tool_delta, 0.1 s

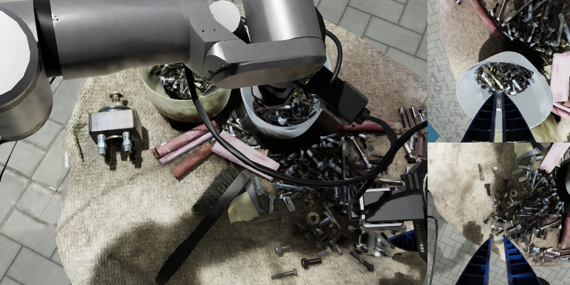R 239 639 118, -18 98 -1, -3 0 100, 19. L 114 653 340, 19 95 23, -57 30 -76, 8. Camera 767, 0 94 35, 100 0 0

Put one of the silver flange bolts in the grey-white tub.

R500500500500500500499 L504501528502500504492
